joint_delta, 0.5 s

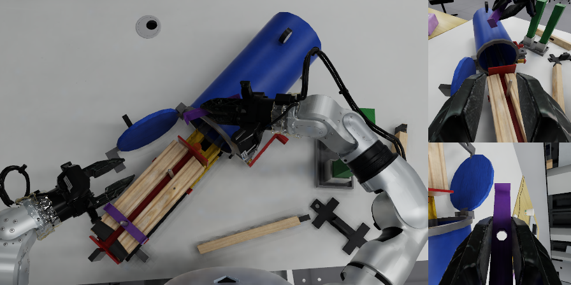R joints -59 -53 53 8 9 -29 37, 322 13 221, 22 90 -37, 41 26 87, 16. L joints 19 62 36 -34 -61 42 -51, 225 152 224, 50 -80 -34, -84 -55 6, 28. Camera 123 12 839, 23 -1 -97, -4 -100 0

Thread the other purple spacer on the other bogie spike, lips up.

R545446488334654768446485 L502500500501498500499501
